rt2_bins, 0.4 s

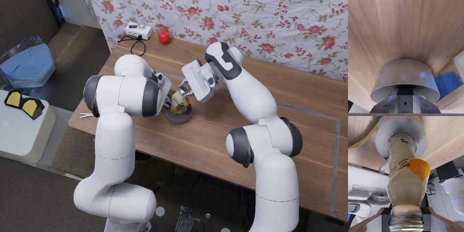R 557 206 195, -58 66 -48, -76 -65 4, 35. L 546 281 62, 0 -64 -76, 100 1 0, 0. Camera -143 2 1225, 47 17 -86, 33 -94 0

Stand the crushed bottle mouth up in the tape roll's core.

0 128 127 120 128 128 128 255 128 128 128 128 128 128 255
